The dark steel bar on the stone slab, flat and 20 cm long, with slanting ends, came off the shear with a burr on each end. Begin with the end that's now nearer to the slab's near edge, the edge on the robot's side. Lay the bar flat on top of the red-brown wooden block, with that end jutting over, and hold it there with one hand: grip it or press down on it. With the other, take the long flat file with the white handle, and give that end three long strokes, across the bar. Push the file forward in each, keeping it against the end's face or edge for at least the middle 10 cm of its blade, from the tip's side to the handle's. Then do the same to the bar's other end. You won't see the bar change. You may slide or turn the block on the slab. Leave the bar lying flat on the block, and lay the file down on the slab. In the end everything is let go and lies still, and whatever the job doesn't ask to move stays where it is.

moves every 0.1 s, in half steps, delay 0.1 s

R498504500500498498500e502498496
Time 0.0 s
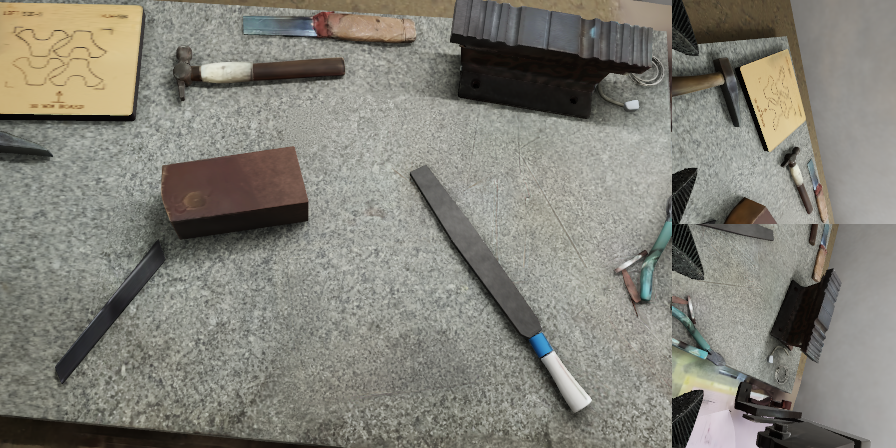C570 R616671301473557578594499533095e578664198 L398675315536557574590500457095e411660197

R496512502499494492500e509496483
R488526505497490486500e517490466
R478540504496484482500e526482452
R466550503498478478500e531474437
R452562498498476480500e536466429
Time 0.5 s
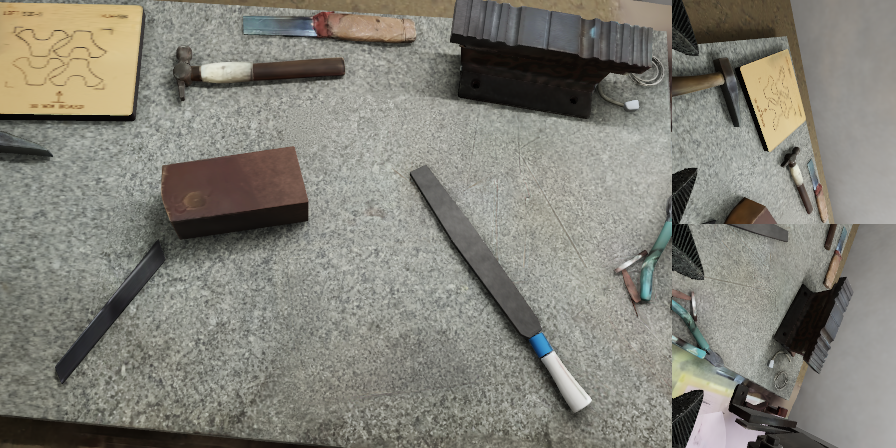C570 R613675304473559576590488541095e582662191 L398675315536557574590500457095e411660197

R433570492499474484500e542456424
R418574481501472490500e545446422
R403574470502474498500e546438424
R398572457501480506500e544432430
R397566445501486514500e543428436
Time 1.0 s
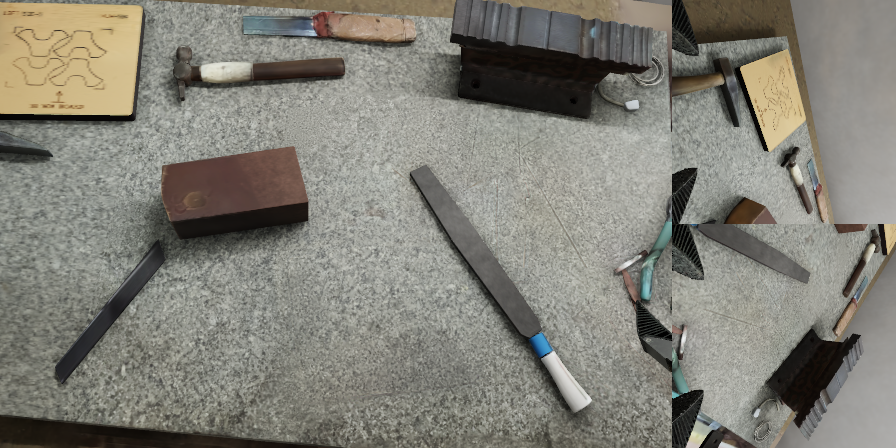C570 R593689303463558573578478558095e592650174 L398675315536557574590500457095e411660197

R404560434500492520500e541426444
R417556427496498522500e538426454
R433548426494504523500e535430465
R450540430492510521500e530438473
R467534439489510517500e524448480
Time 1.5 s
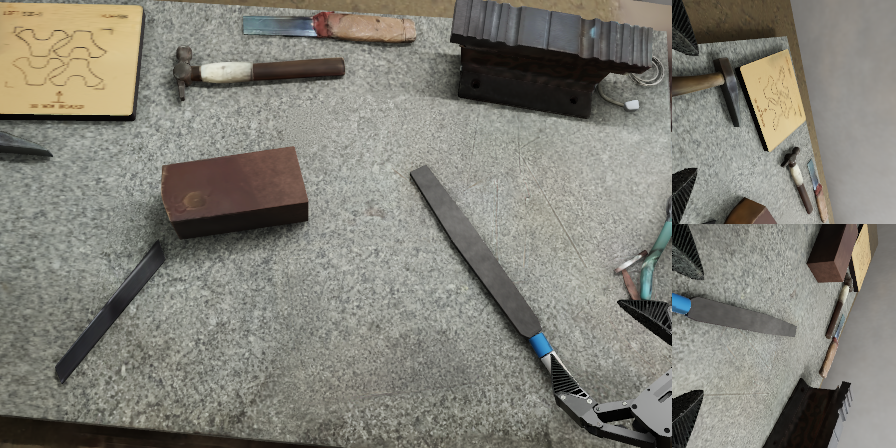C570 R573699290452547574581491558095e601634163 L398675315536557574590500457095e411660197

R478526452491508513500e517462488
R489516469495506508500e511476493
R495510484e506490497
R499506494
hold
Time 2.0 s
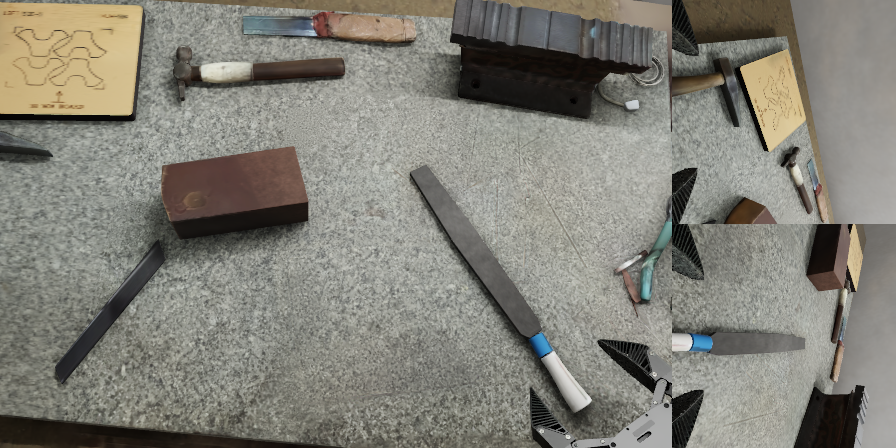C570 R569702282452547575584500554095e605627160 L398675315536557574590500457095e411660197

hold
hold
R502502498500500500460 L508502497496514502500
R502502500500500500460 L517506492492530505500
R500502500500500500460 L525512486487550509493
R498500500500500500475 L532516481483564514493
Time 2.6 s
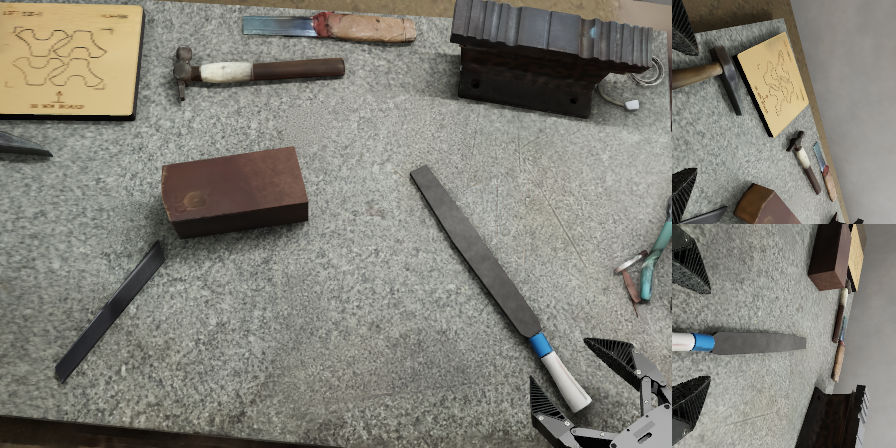C570 R569703282452547574584500554067e605626160 L401675313546560565582500443095e405656199

R500500500500500500491 L534518481483572518490
L536520481486576519492
L536520481488578523490
L536518481490578523493e428412573
L539516483494578523491e436406576
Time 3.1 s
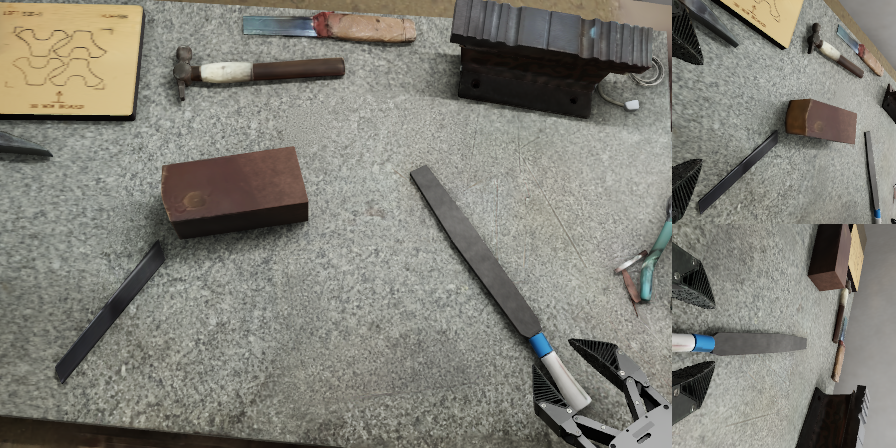C570 R569703282452547574584500554051e605626160 L411679308563575519528500404083e385640212

L532520481498578526493
L534518479502578526491
L535514483504578526493e493454581
L537512487508578523491e505476576
L535510489512578521493
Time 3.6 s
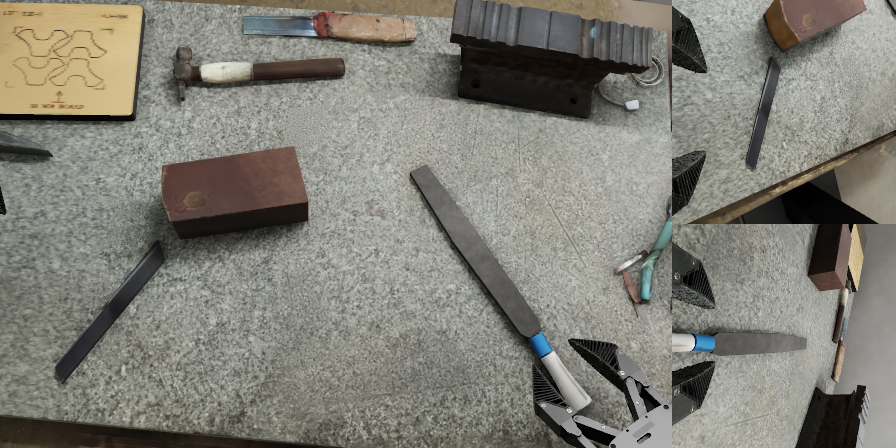C570 R569703282452547574584500554051e605626160 L421684302543588480458500409071e377625231

L543510490516578517490
L545510492519578514493
L543510490521580512491
L541510488521580510493e510478545
L539510487523578508491
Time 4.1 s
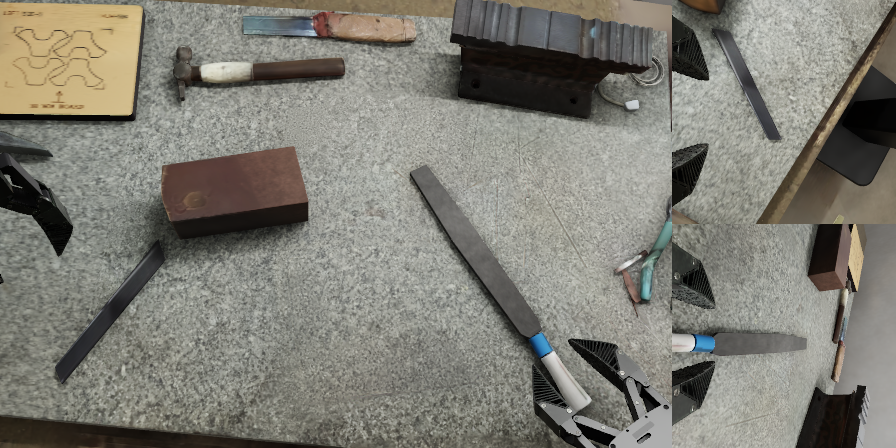C570 R569703282452547574584500554051e605626160 L430687298512596475409500459059e382627244

L539512487523578506493
L541520486522580500491
L541526488522580496494
L531548491520574494494e518510521
L525566492515568493500e520516516
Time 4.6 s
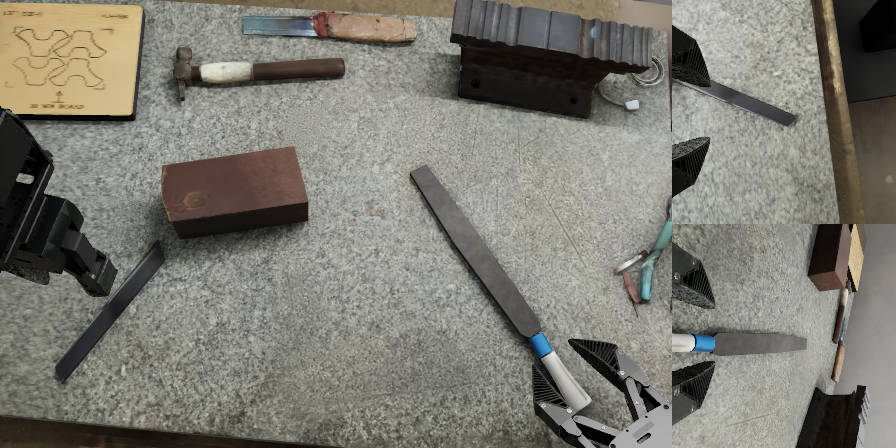C570 R569703282452547574584500554051e605626160 L439693295498600493404500529048e387628250

L508562495508548497500
L506554495504530498500
L504530498502514498500
L504510496e500500500
Le496492502
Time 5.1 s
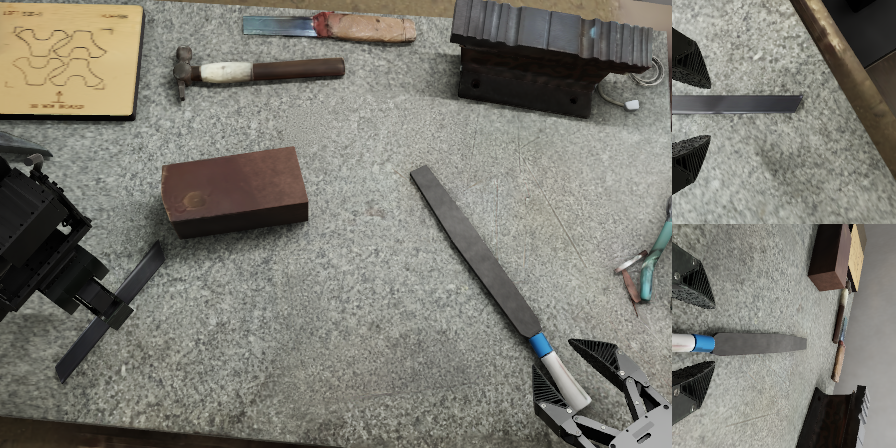C570 R569703282452547574584500554051e605626160 L441705294499600500419500558046e391634252

L498498502
hold
hold
hold
hold
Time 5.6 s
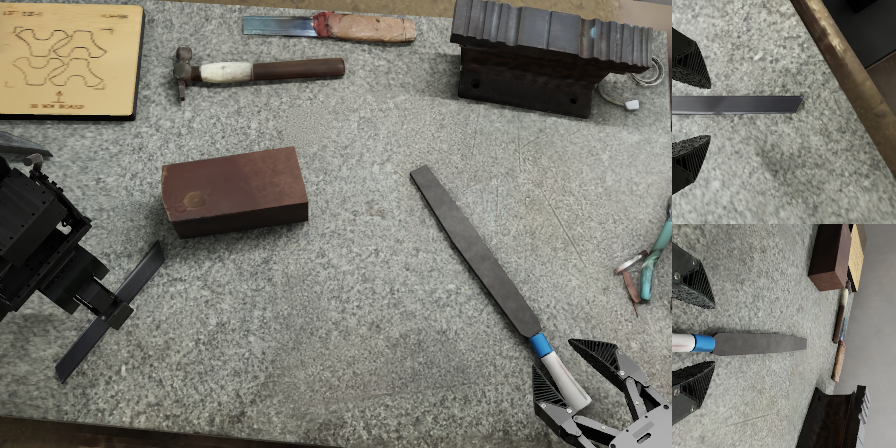C570 R569703282452547574584500554051e605626160 L441705294500600500419500558046e391633252

R501508510500500500495 L506514499500498500493
R500518520500498500495 L512530497500496500493
R498530522500496500493 L513536493498498498493
R498536520500496500495 L507536493e504506498
R499532512 L504526498e496494500
R499528506 L498512500
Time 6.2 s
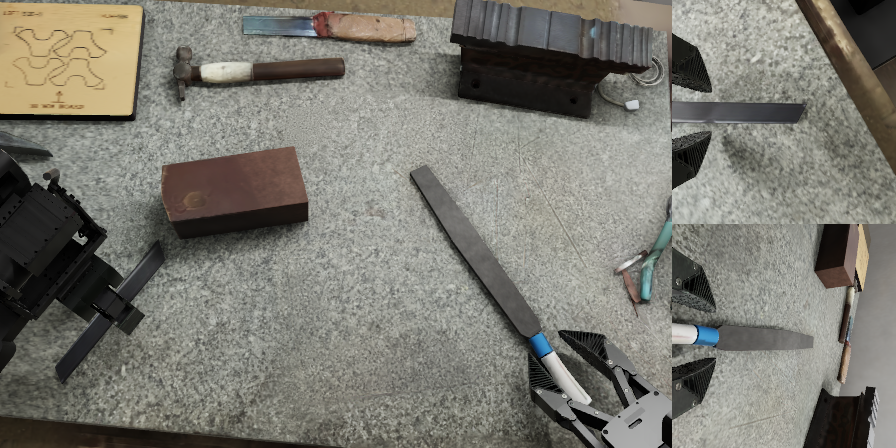C570 R569709285451547573583500555044e605632165 L444712294500600499418501557038e393636251

R498516502 L500504500
R498506500
hold
hold
hold
R498500498500500500487 L500502500500498500493
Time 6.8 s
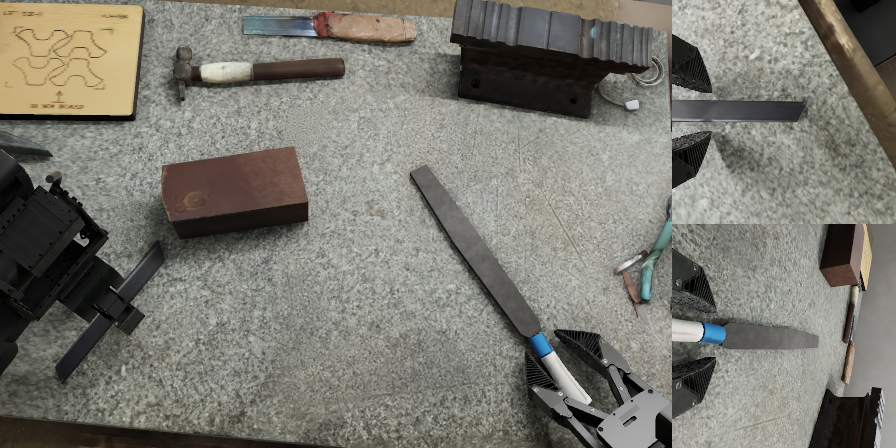C570 R569712286451547573583500556043e605634166 L443713294500600500418500557038e393635252

R498500500500500500487 L500502500500500500493
R498500500500500500460 L500500500500500500464
R500500500500500500466 L500500500500500500467e494490503
R500500500500500500477 L500502498500500500478e494490503
R500500500500500500481 L498502498500500502480
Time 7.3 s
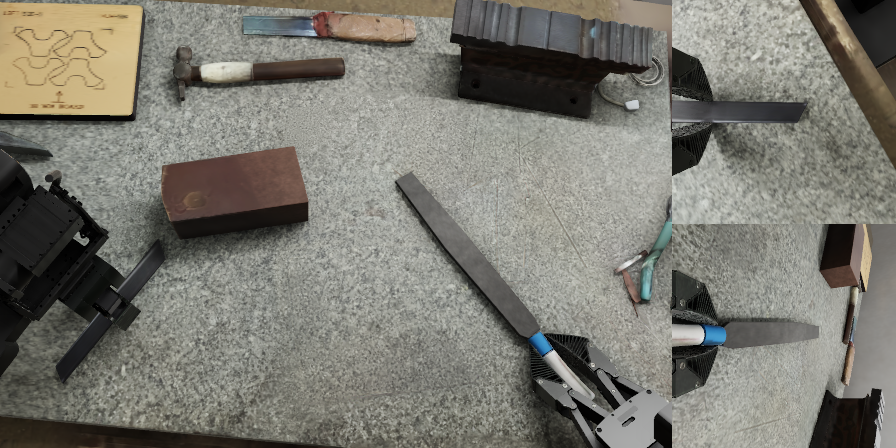C570 R569712286451547573583500556020e605634166 L444713294500600500418500557021e392635252

R500500500500500500481 L498502498500500500480
R500500500500500500481 L498502498500500500480
R500482500498500502490 L498484498
R500464500497500506490 L498464498
R500448502495500508490 L499430506
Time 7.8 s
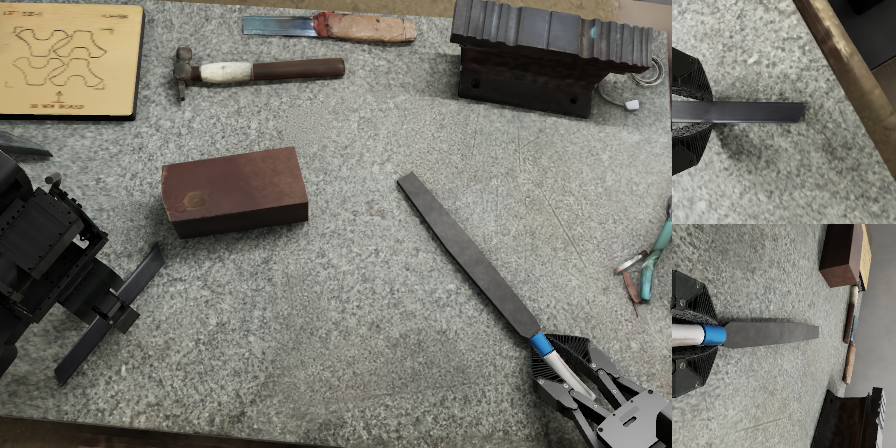C570 R569710286450547573583502555020e605633166 L444712293500600499418501557021e391633252

R498442502495500508490 L499410510
R490442501495500510490 L512412525504474502490e476430520
R482444500495502512490 L527422536504450502490e481442516
R468454499493506517490 L536454539502438502490
R458462502492510519490 L542482541502430500490
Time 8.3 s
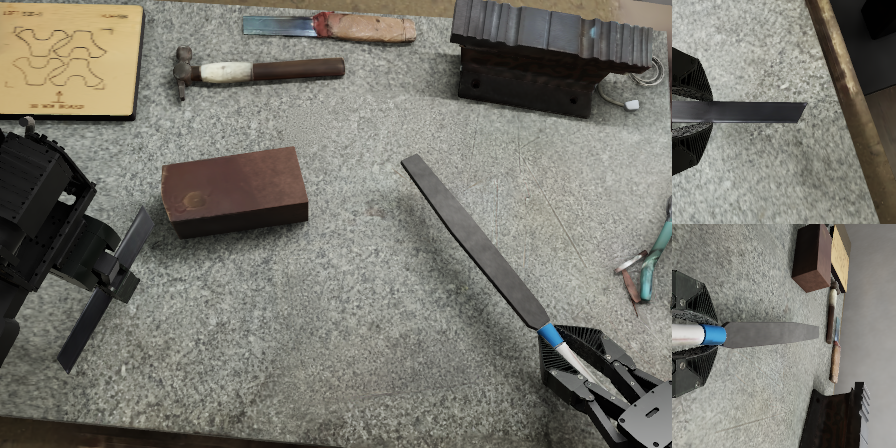C570 R567698286447546571584514553020e607627163 L448693297500600499406500535021e387622256

R450474502492512521490 L547496538500428500490
R446480503494514523490 L549498538502430500490
R442488501494514523490 L552498540502430498490
R442490503496514522490 L552498540502430498490e524514520
R440492505496514522490 L552498542504428498490e533514527
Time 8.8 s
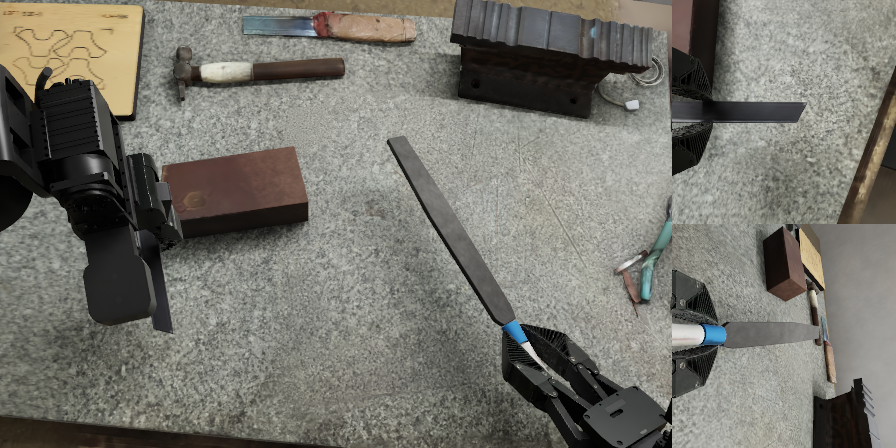C570 R555694285448543574585533540020e603629160 L459692307499600498405499469021e391626258

R440494503496516522490 L552496542504430500490
R440490505498516522490 L554496541504430500490
R440490505498516522490 L554498541504430498490
R442490507498516522490 L552500542502430498490e566508546
R442490505500516522490 L552500544502430500490e573496554
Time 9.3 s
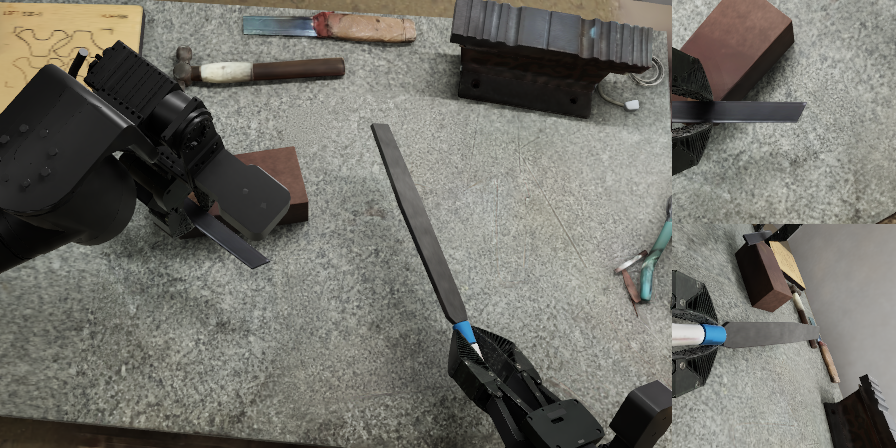C570 R543695286452538579583548527020e594635157 L470692316500600499439499421021e403633265

R442488505500516522490 L549494552506430501490
R444494503498516522490 L551494550506428501490
R446494505500516522490 L544496546504432502490
R448496505500516522490 L542492548506438501490e587462549
R458496504500512518490 L528490544506452503490
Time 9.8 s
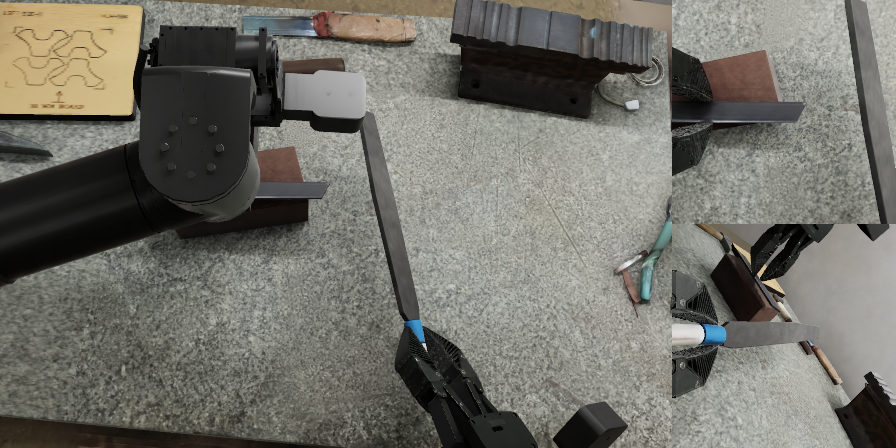C570 R528694286457531585575565514020e579641154 L483694325501600497505497400021e425632277

R468496505501510514490e492508505 L519488538506464503490
R484494505503506506490e509506507 L506492526506480503490
R490498499 L498492518506494503490
R500496502 L493494513506500501490
R500496502 L495494512
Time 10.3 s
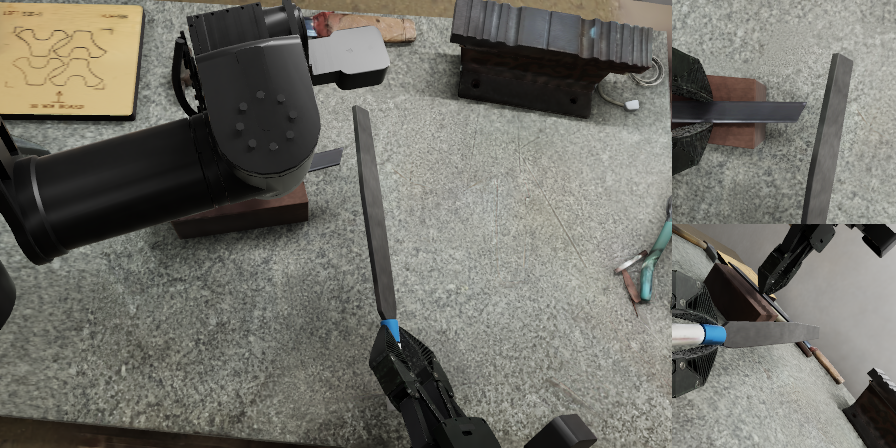C570 R523694286460528587570570510020e576643154 L488693329501600498526497404021e435628282

R500494502 L493494513e494488505
R500494502 L493494515e497488506
R500496502 L495492510
R498496502 L496498504
R498496502
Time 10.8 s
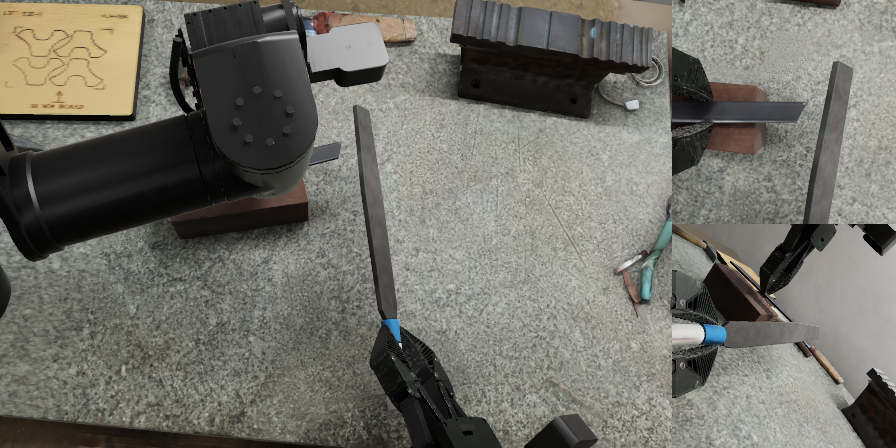C570 R523694286460528587570570510020e576643154 L487693331500600500526500403021e435627282

hold
hold
hold
hold
hold
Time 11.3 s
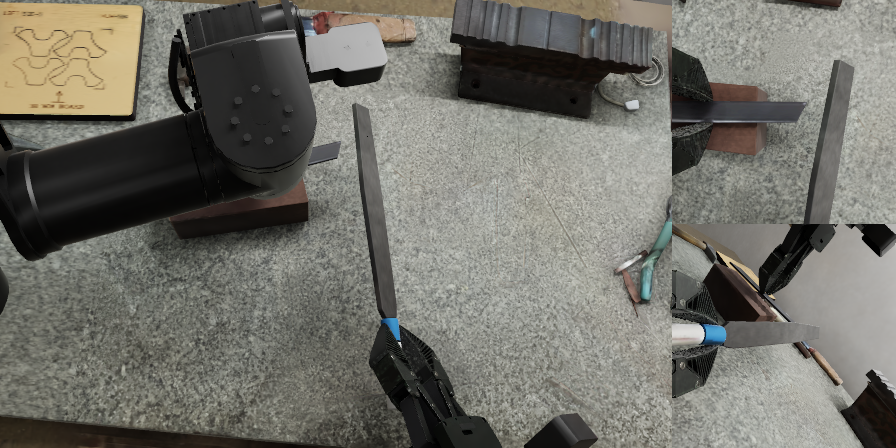C570 R523694287460527588570570510020e575643154 L487693331500600500526500403021e435627282

R482502496496504500490 L500514500
R463502489490508501490 L502528500
R451506486490508501490e484504499 L502530496
R451512486492508501490e492508505 L504520496e502498502
R469512491492500501490 L504510498e501488506
R486506495492494501490 L500504498
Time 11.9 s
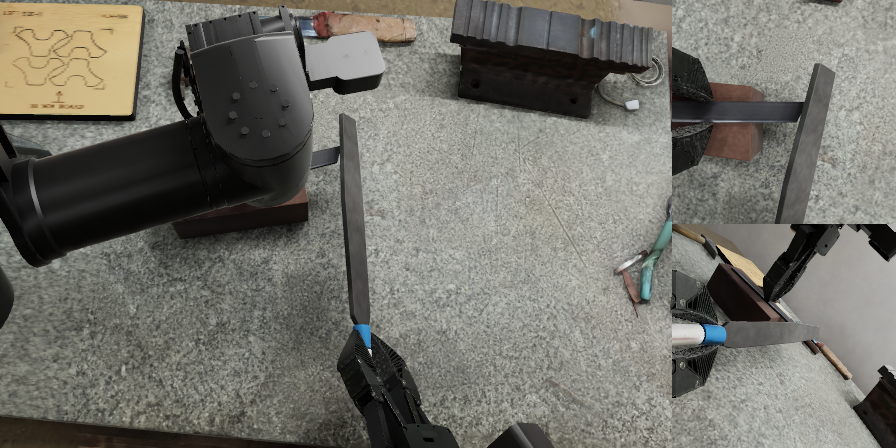C570 R514695284465533588571571502020e573644154 L487697331501600501526500404022e435629282

R500502500496496498490 L498504496
R502504500496496498490e531504513 L498504496
R502506498e527502514 L500504496
R498502498 L500504496
R496502496 L500504498
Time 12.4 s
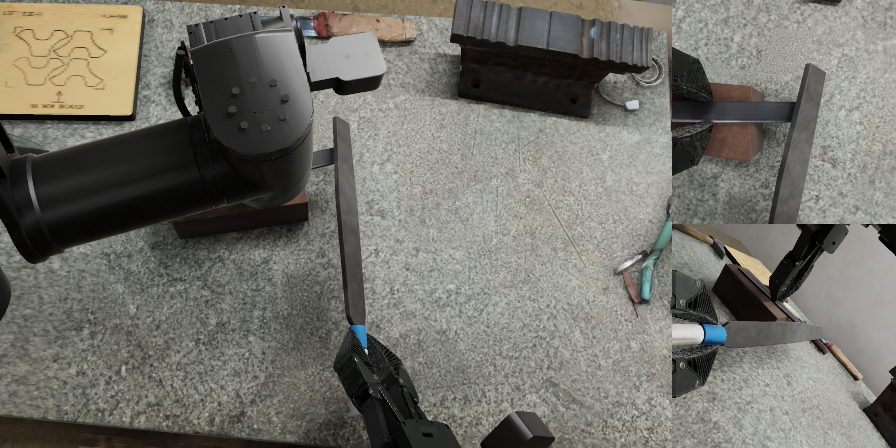C570 R514695285463536586571570501020e577645157 L487697331501600501526501403022e435628282

R498504496 L500504498
R498504496 L500504498
R498504498 L500504498
R498504498 L500504498
R500504498 L500504498
R500502498 L500504498
L500504498
L500504498
L500504498
L500504498
R501500508 L500504498
R501500516 L500504498
R501498536 L500504498
R501496554500500500490 L500504498
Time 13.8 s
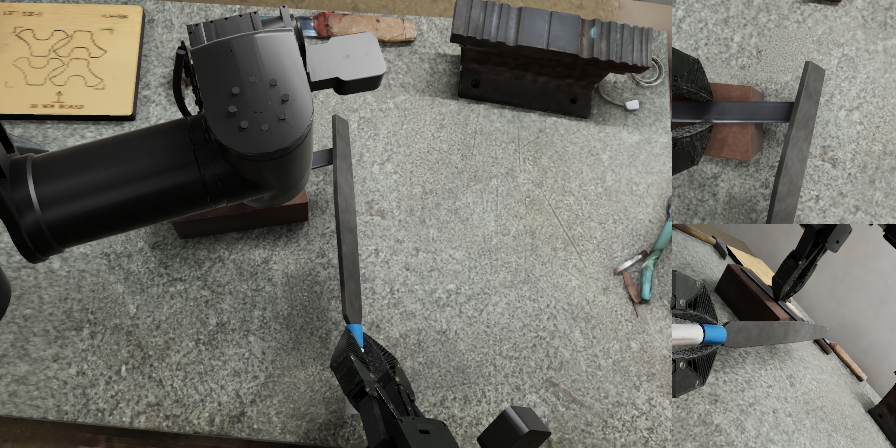C570 R513696285462537585571570501020e577645157 L487697331500600501526501403022e435628282

R500492572500498500490e509546561 L500504498
R501490582500498500490e512548573 L500504498
R502488588 L500504498
R500488590502498500490 L500504498
R500488592500498500490 L500504498
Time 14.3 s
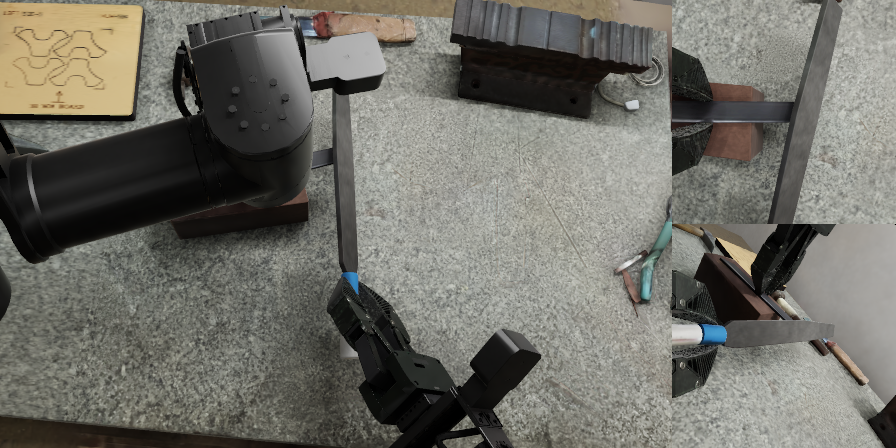C570 R512697302460540583571571500019e578656173 L487697331500600501526501403022e435628282

R500486594500498500490 L500504498
R500486594500498500490e508530596 L500504498
R500486594500496500490e513524599 L500504496
R505482576 L500504496
R509478557 L500504496
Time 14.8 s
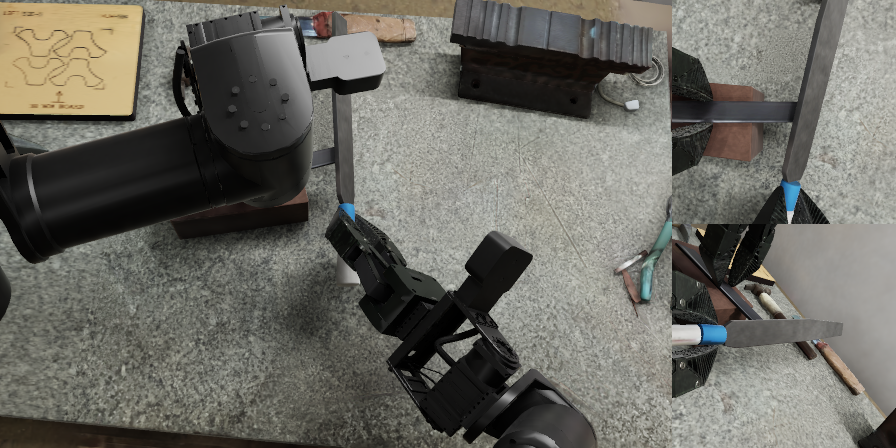C570 R511697322457542580571571500019e578663192 L487697331500600501526501404022e435628282

R515480511 L500504496
R516480475 L500504498
R513490421e534472427 L500504498
R514494390502504500490e537458398 L500504496
R506502367 L500504496
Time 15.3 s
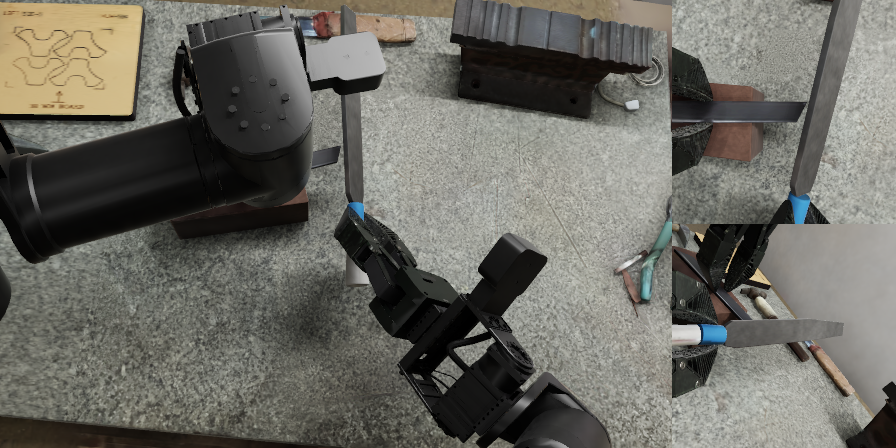C570 R514694316458541581571570501019e582661188 L487697332500600501526501403022e435628282

R504504363 L500502496
R503506377 L500504498
R501508394 L500504498
R496508428 L500504496
R492508457496498502490 L500504496
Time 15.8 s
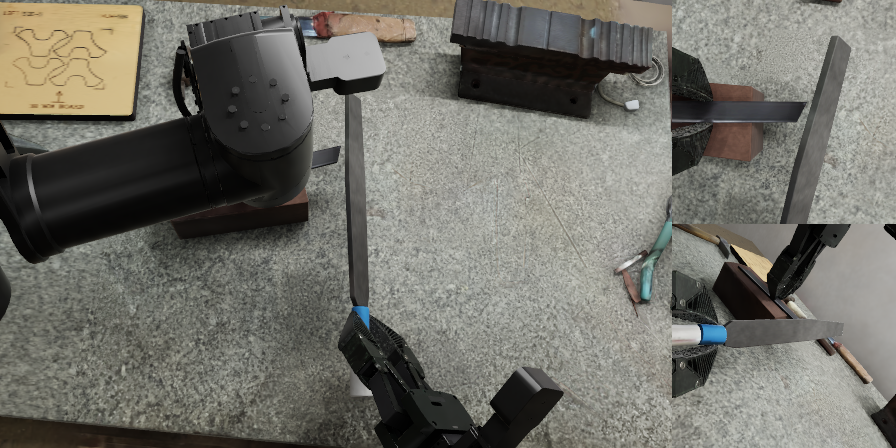C570 R514695288458541581571570501019e588648166 L487697332500600501526501403022e435628282

R495500492498496502490 L500502498
R499494516 L500502498
R502488544502498500490 L500504496
R503492558500500498490 L500504496
R503490576500500498490 L500502498
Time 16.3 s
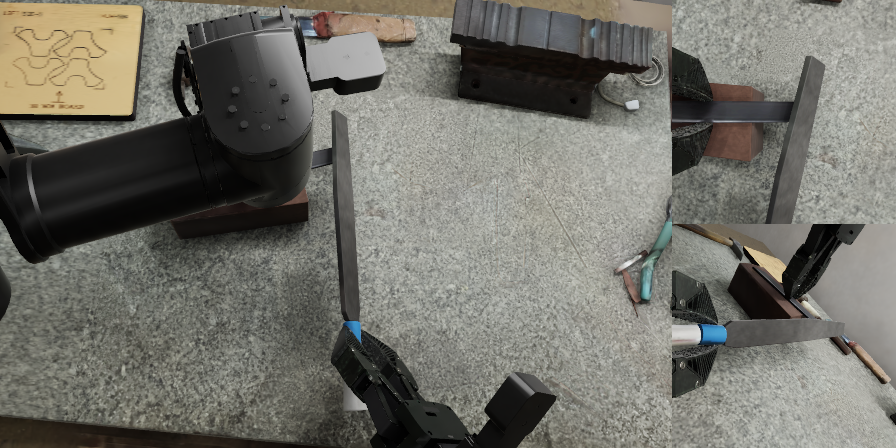C570 R512697286455544578570571501019e589647166 L487697332500600501526501403022e435628282

R501488584 L500502498
R502486590502498500490 L500504496
R502486592 L500504496
R502486596502498500490 L500502498
R500486596 L500502498
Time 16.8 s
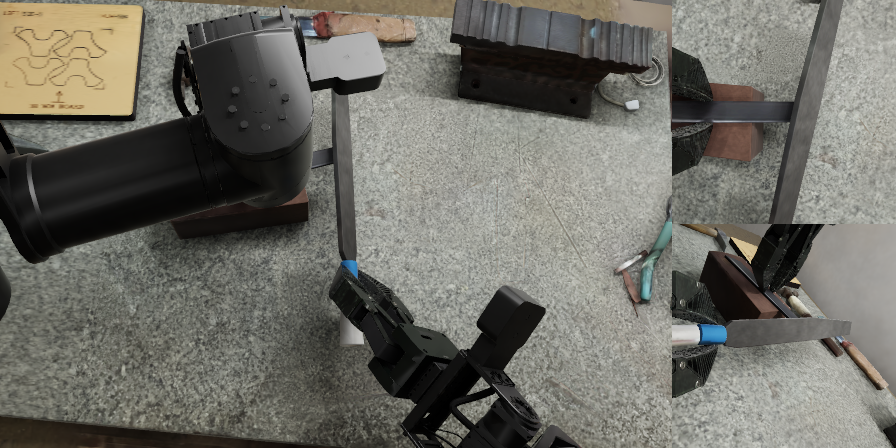C570 R511698305454547575571570500019e586658183 L487697332500600501526501403022e435628282

R501484598502498500490 L500504496
R498486597500498502490 L500504496
R503480578 L500502496
R509476557 L500502496
R513478511 L500504498
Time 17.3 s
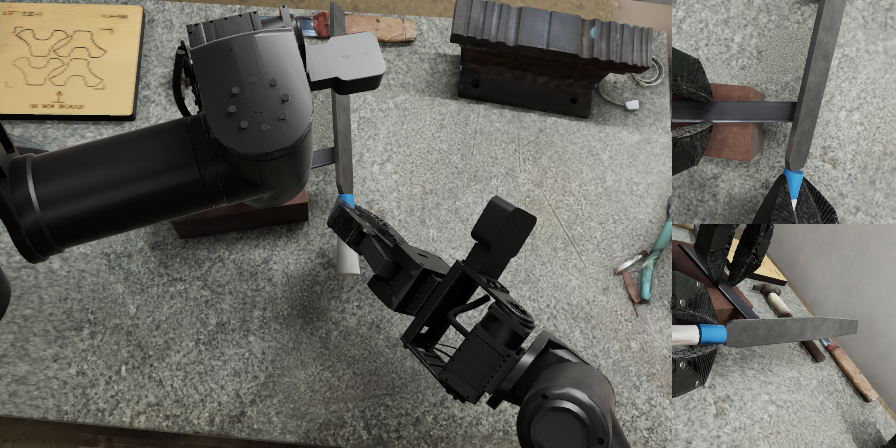C570 R511697324452548573571571501019e584663200 L487697332500600501526501403022e435628282

R516482475 L500504498
R513490423 L500504496
R514494390 L500504496
R511500371 L500502496
R510502367 L500502496
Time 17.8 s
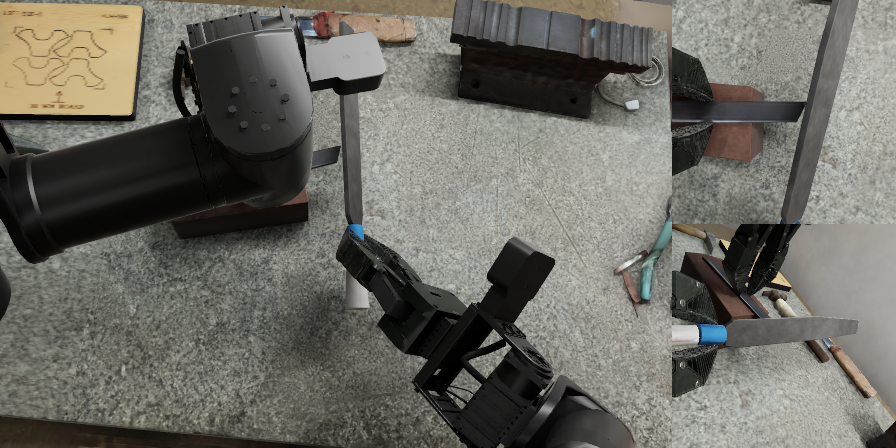C570 R513694309452546574571571502019e588658188 L487697332500600501526501403022e435628282

R508504381 L500504498
R503506395e506440405 L500504498
R498508430e499462440 L500504496
R494508458496500500490 L500504496
R495500492 L500504496
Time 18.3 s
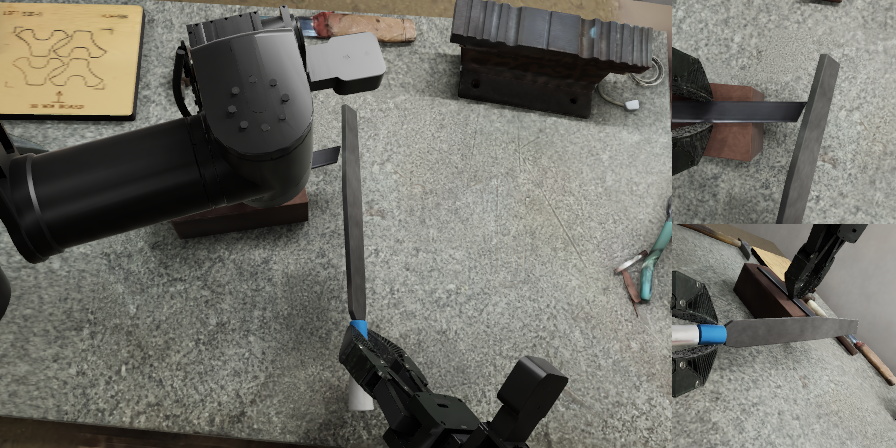C570 R514696285452548574571571501019e591647167 L487697332500600501526501403022e435628282

R499494514498498500490 L500502496
R500492540 L500502496
R503492560502498500490 L500504498
R503490576502498500490 L500504498
R502490586 L500504496
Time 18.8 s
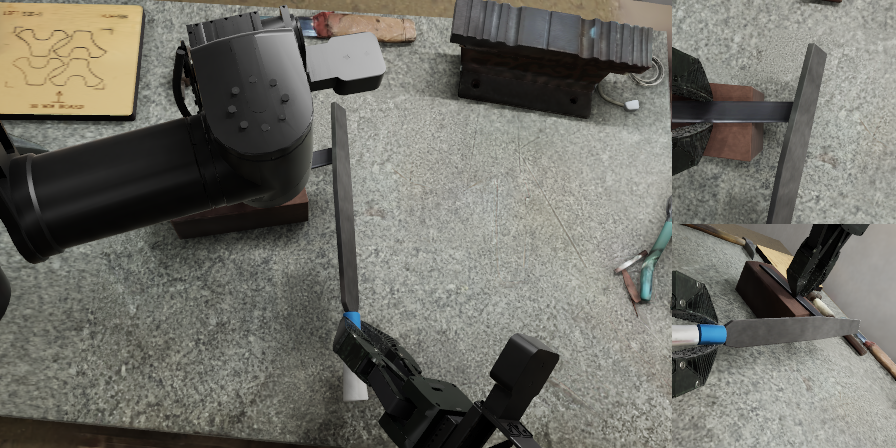C570 R512697290450550570571571500019e591650173 L487697332500600501526501403022e435628282

R500486592502498500490 L500504496
R498486593 L500504498
R500486596502498500490 L500502496
R498486597500498500490 L500502496
R496484597500498500490 L500504498
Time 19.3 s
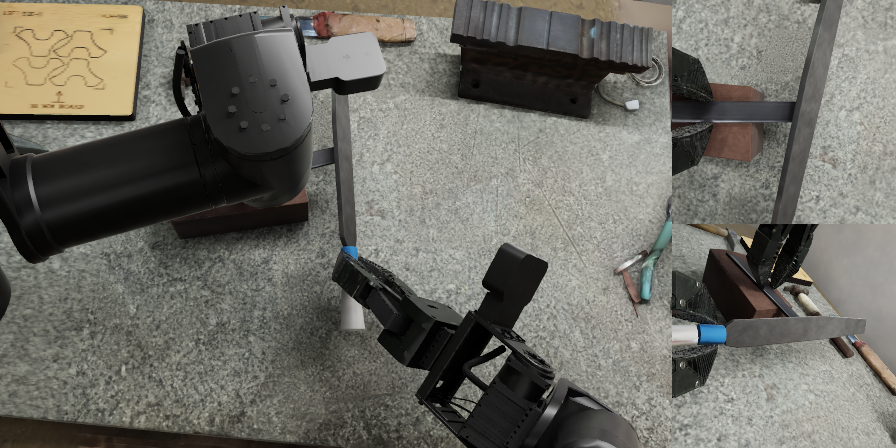C570 R512698309448552568571570500019e589659192 L487697332500600501526501403022e435628282

R494484595500498502490 L500504498
R500480574 L500504496
R505478556 L500504496
R513480513 L500502496
R520482480 L500502496
